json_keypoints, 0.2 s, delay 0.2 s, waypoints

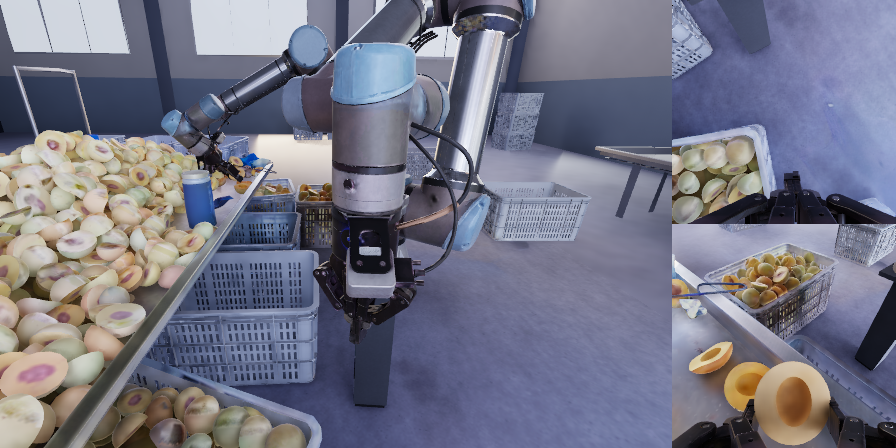R 529 -238 483, -42 -52 -74, -77 63 0, 60. L 50 656 520, 1 1 -100, -89 46 -1, 0. Camera 62 991 804, 5 -92 -38, -100 -6 1
{"right": {"points": [580.0, -175.9, 572.4, 560.1, -263.7, 483.5, 498.1, -212.8, 483.3]}, "left": {"points": [49.0, 655.4, 640.0, 41.3, 660.9, 520.0, 59.0, 651.6, 520.1]}}

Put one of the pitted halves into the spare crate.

{"right": {"points": [579.7, -175.8, 580.5, 559.8, -263.3, 491.6, 498.5, -213.2, 491.2]}, "left": {"points": [48.9, 655.2, 640.2, 41.6, 660.9, 520.2, 59.3, 651.7, 520.3]}}
